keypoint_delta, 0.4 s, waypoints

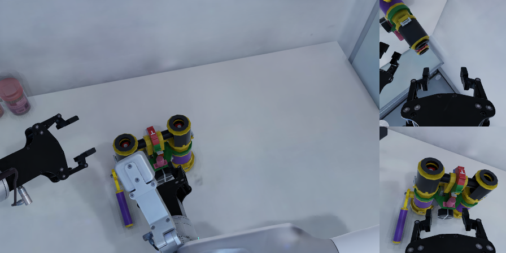R -55 629 296, -23 48 84, 87 -29 41, 50. L -178 523 314, 56 42 72, -44 -58 68, 50. Camera 744, 0 84 54, 100 0 0

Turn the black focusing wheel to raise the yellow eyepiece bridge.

R493547494518499514518471511 L500500500498497503502503497
